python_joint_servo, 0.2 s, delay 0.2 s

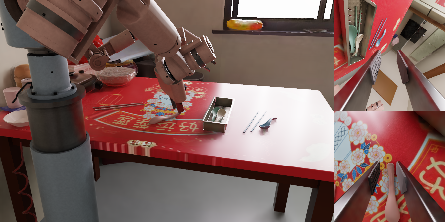R joints -39 112 32 -53 19 76 61, 484 94 39, 39 21 -89, 4 -98 -21, 30. L joints -122 -97 101 -85 -47 69 -80, 642 103 197, 44 -81 -40, 65 -2 76, 29. Camera -105 -867 493, 45 81 -38, 87 -49 0
right.servo_j([-0.673, 1.958, 0.565, -0.929, 0.328, 1.321, 1.056])
right.gripper.move(0.030)
left.servo_j([-2.134, -1.687, 1.766, -1.479, -0.826, 1.202, -1.392])
left.gripper.move(0.029)

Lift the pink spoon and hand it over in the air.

right.servo_j([-0.693, 1.958, 0.554, -0.896, 0.317, 1.276, 1.053])
left.gripper.move(0.030)
